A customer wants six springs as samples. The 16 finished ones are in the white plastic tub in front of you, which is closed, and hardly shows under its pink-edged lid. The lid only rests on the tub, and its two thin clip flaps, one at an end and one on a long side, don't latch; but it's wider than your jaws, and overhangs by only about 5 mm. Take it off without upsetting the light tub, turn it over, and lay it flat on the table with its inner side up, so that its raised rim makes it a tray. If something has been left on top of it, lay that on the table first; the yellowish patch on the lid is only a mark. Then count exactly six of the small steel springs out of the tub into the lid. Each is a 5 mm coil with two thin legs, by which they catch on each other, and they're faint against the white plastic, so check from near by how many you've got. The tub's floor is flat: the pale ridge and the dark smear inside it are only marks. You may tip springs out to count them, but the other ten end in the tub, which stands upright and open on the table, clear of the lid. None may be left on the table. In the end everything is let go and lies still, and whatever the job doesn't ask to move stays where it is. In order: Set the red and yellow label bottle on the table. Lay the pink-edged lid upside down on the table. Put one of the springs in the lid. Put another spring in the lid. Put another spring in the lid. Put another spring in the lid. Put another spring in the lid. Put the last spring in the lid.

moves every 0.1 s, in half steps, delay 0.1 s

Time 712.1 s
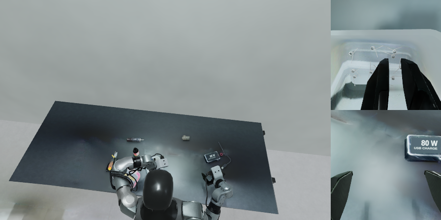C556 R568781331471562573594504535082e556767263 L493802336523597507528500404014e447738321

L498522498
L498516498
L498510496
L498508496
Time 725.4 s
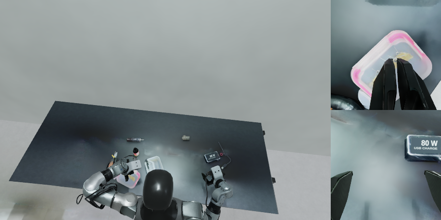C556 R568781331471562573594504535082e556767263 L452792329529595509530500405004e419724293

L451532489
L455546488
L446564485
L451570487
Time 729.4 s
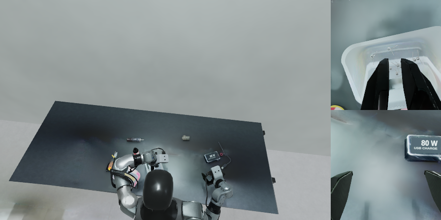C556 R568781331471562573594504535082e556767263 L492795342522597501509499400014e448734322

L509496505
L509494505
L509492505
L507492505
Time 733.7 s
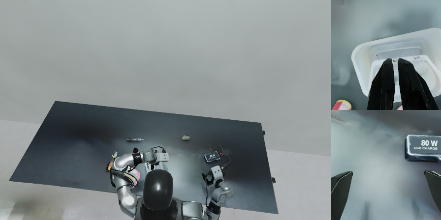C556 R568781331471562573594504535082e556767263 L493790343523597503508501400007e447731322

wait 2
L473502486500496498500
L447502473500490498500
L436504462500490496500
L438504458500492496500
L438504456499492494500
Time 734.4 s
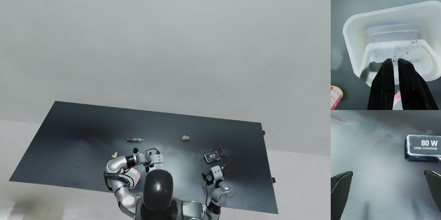C556 R568781331471562573594504535082e556767263 L482791338524597505515501401007e437731316

L440504459500492496500
L442506459500492496500
L440506457499492494500
L436506460502492496500
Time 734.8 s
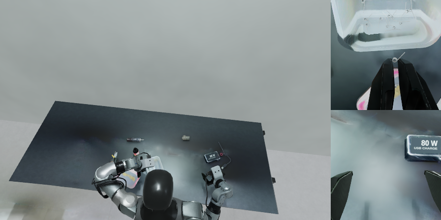C556 R568781331471562573594504535082e556767263 L470791332526596507523500403007e426728306

L438512462502494496500
L438520460500494496500
L451520466
L455532468500498498500
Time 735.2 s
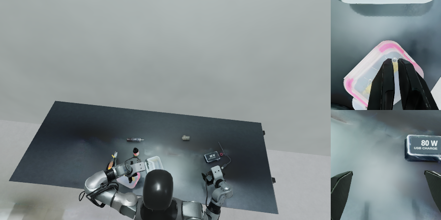C556 R568781331471562573594504535082e556767263 L460792327528596509528501404007e420725296

L459546468
L453564470
L456570478
L468550485
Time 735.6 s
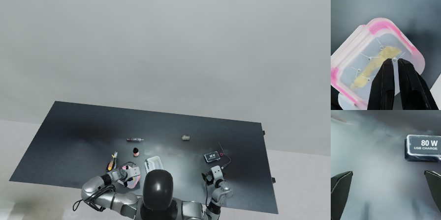C556 R568781331471562573594504535082e556767263 L453801322530595509528500404007e418725291

L481524490
L491510491498498502514
L491508489496498502508
L493508489
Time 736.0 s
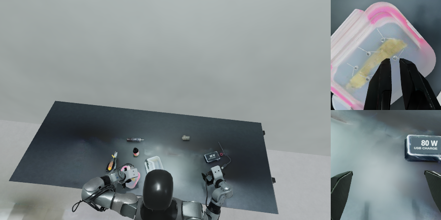C556 R568781331471562573594504535082e556767263 L451803322530595511528502404017e418726291

L493508487
L493506489
L495504492
L496502496
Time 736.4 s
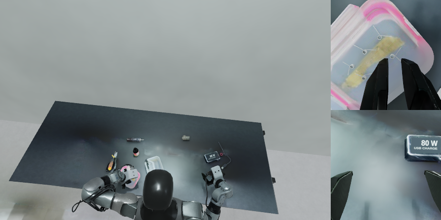C556 R568781331471562573594504535082e556767263 L450804320529595509529500404015e418726291

L511464507
L527426514
L550420523500508500500
L563442524496516500500
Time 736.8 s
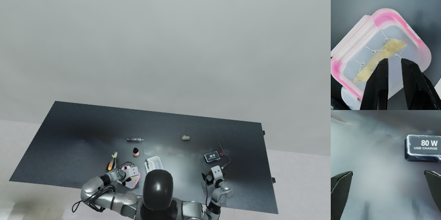C556 R568781331471562573594504535082e556767263 L454795324528595511528502404015e419724292

L550466521496516502500
L551478527498518502500
L557486535498522504500
L560488543500522504500
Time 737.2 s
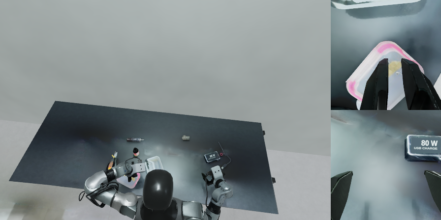C556 R568781331471562573594504535082e556767263 L465791327529596503514499401015e422726300

L559486549503522506500
L557486553503522506500
L561486549503524506500
L548494544503520506500
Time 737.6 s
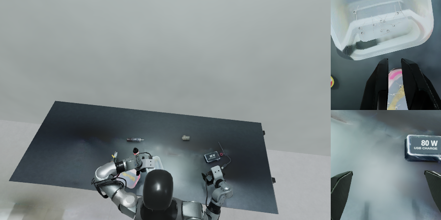C556 R568781331471562573594504535082e556767263 L477789335527596498498499400015e431729311

L538496539505516506500
L533498535504512504500
L529494531504510502500
L522494524504508500500
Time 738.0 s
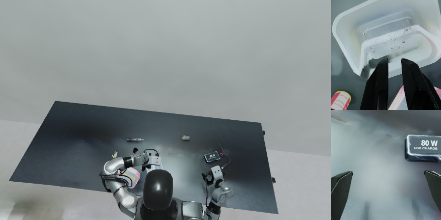C556 R568781331471562573594504535082e556767263 L483790339523597496490498401015e437730317

L512500517504504500500
L509504511
L509508509
L509510509
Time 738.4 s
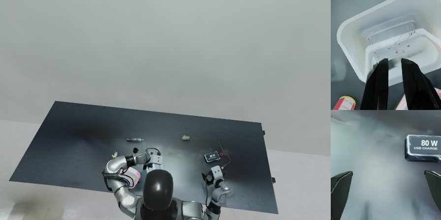C556 R568781331471562573594504535082e556767263 L484792340523597495489497401015e440731318

L509508511506504497500
L509508511506504497500
L509504509506504497500
L509498509
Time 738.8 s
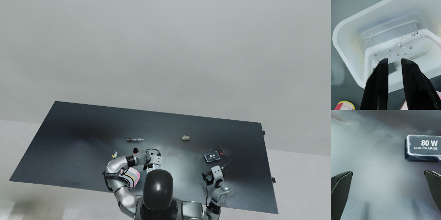C556 R568781331471562573594504535082e556767263 L484795340523597495488498401015e440733319

L507494507
L507494507
L507492507
L507492507
L507492507
L505494506
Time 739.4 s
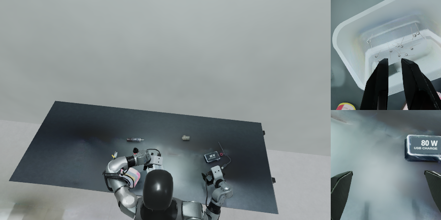C556 R568781331471562573594504535082e556767263 L484795340523597496487499401015e440733319

L504496504
L502496504
hold
hold
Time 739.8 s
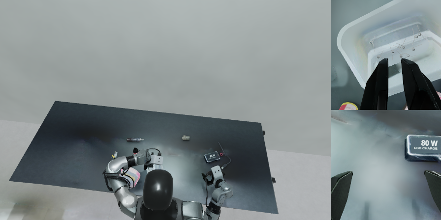C556 R568781331471562573594504535082e556767263 L485794341524597497487500401015e440733319

hold
hold
L500522498
L498544498
L496552498
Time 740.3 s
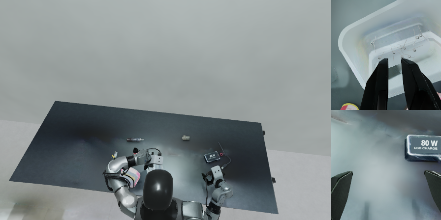C556 R568781331471562573594504535082e556767263 L485796341525597497487501401015e440733319

L494548499
L496538500
L496532498
L496522498
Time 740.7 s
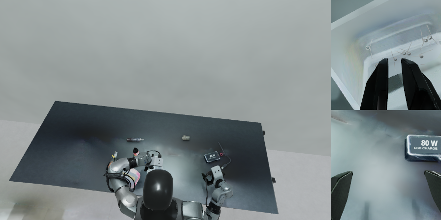C556 R568781331471562573594504535082e556767263 L485804341525597498487501401015e441738319

L496516496
L496510496
L495508494
L497506494496500502491
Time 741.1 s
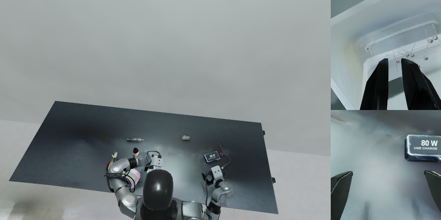C556 R568781331471562573594504535082e556767263 L485805342525597498487501401015e442739319

L497506494496500502491
L495506494
L495506494
L495504494
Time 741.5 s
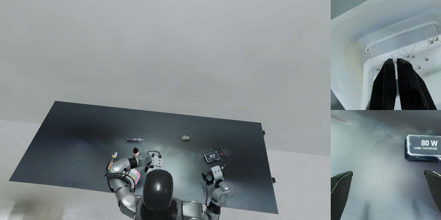C556 R568781331471562573594504535082e556767263 L485805342525597498487501401005e442738319

L495504494
L496480496
L496454496
L502420498
L512402497
L510430497
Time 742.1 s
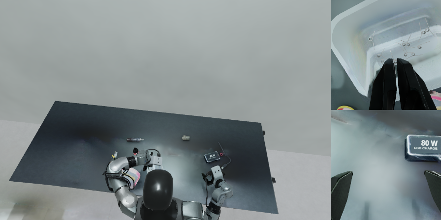C556 R568781331471562573594504535082e556767263 L483795342522598498488500401005e441734319

L510466495
L510488497
L510490501
L510490503
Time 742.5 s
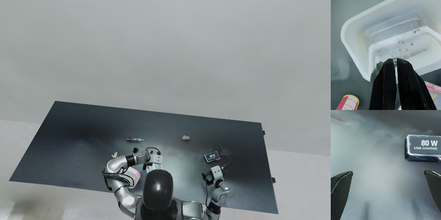C556 R568781331471562573594504535082e556767263 L483792341522598496488499401005e440730319

L510490503
L506492503
L504494502
L502498502
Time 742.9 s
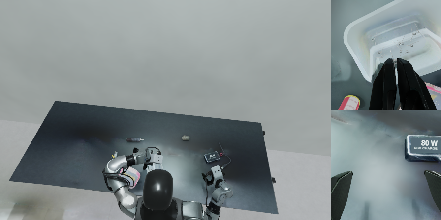C556 R568781331471562573594504535082e556767263 L484791341523597497488500401005e440730319

hold
hold
hold
hold
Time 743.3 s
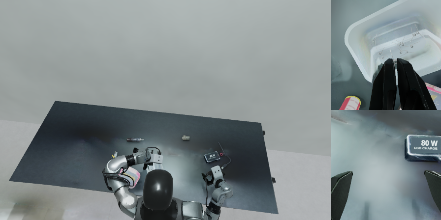C556 R568781331471562573594504535082e556767263 L484790341524597497487500401005e439730318

L473502488502494498500
L447502475502490496500
L444504465500490496500
L446506463498492496500
L442506461497492494500
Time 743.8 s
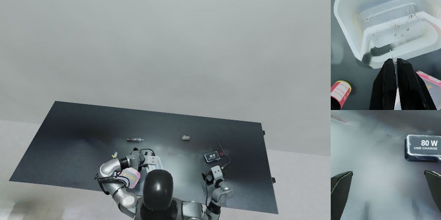C556 R568781331471562573594504535082e556767263 L474790338525597500495501400005e431728311

L444508465497492494500
L444508463500492496500
L440510461500492496500
L442510463500492496500
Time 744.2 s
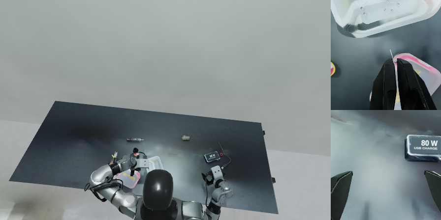C556 R568781331471562573594504535082e556767263 L462791332528596502503501400005e423726302

L444518465498494496500
L440526463498494496500
L455522472
L462532479
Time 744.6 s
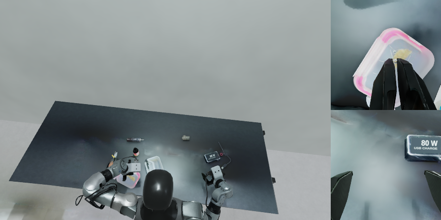C556 R568781331471562573594504535082e556767263 L453793327531595503508501400005e419724293

L464546477500498500500
L453564474
L458568476
L472548485
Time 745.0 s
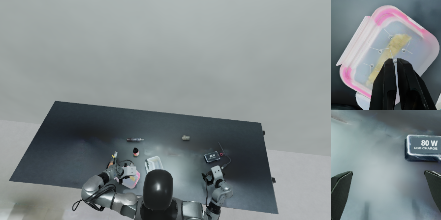C556 R568781331471562573594504535082e556767263 L448801324532595504509501400005e418725291

L483524490
L489510491496500502510
L491508489496500502510
L493508487496500502507
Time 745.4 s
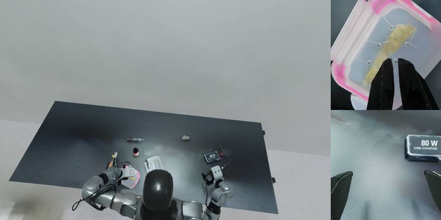C556 R568781331471562573594504535082e556767263 L446803325532595505509502400010e418726292

L493508487
L493506491
L495504494
L498474496
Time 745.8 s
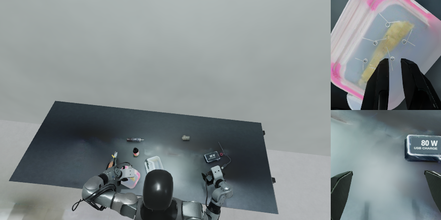C556 R568781331471562573594504535082e556767263 L446804323531595503509501400014e418726291

L498446498
L503436506500502500523
L509444509498502498523
L507454511498500498535
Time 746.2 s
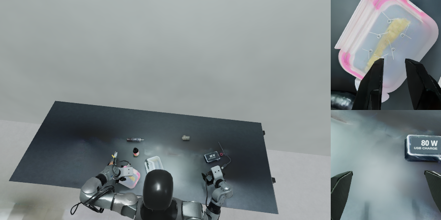C556 R568781331471562573594504535082e556767263 L444796324529596504508501400030e418722288

L503456514500500498524
L501456514500500498535
L501456516500500498524
L505470510500500498513
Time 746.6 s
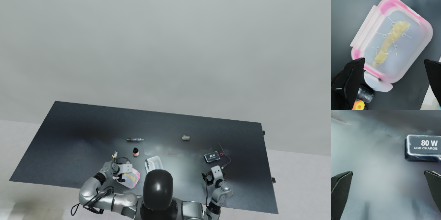C556 R568781331471562573594504535082e556767263 L444789326529596503508501400075e418720286

L505484506
L504494504
L504496504
L504496504
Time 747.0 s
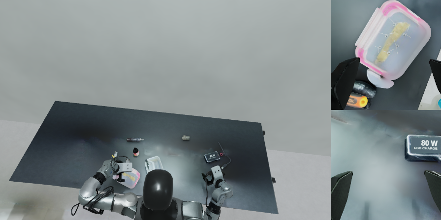C556 R568781331471562573594504535082e556767263 L444787327529596503508500400081e418720286

L506496503
L504496504
L502498502
hold
hold
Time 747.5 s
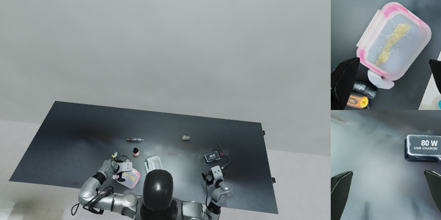C556 R568781331471562573594504535082e556767263 L444786327530595503508501400081e418720286

hold
hold
hold
hold
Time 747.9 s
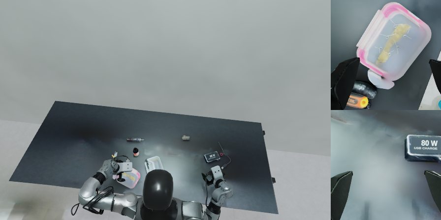C556 R568781331471562573594504535082e556767263 L444786327530595503508501400081e418720286

hold
hold
hold
hold
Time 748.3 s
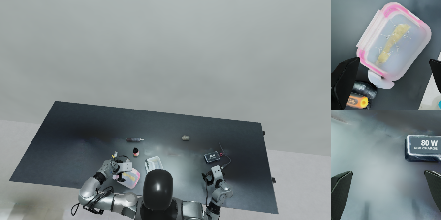C556 R568781331471562573594504535082e556767263 L444786327530595503508501400082e418720286

hold
hold
hold
hold
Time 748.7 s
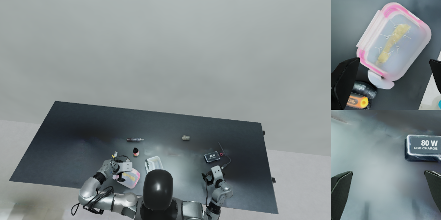C556 R568781331471562573594504535082e556767263 L444786327530595503508501400082e418720286

done
